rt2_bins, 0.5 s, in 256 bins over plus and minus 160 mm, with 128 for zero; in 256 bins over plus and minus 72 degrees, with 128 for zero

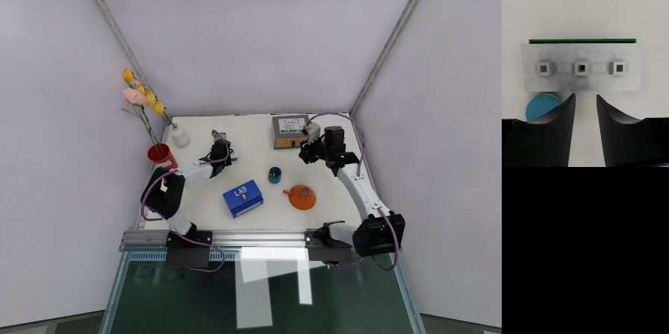R 331 -202 207, 66 48 -58, -58 81 0, 33. L 390 169 78, 77 4 -63, 6 -100 2, 30. Camera -170 0 962, 50 3 -87, 0 -100 -3

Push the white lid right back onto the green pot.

0 128 128 128 128 128 128 156 153 124 133 126 127 125 168
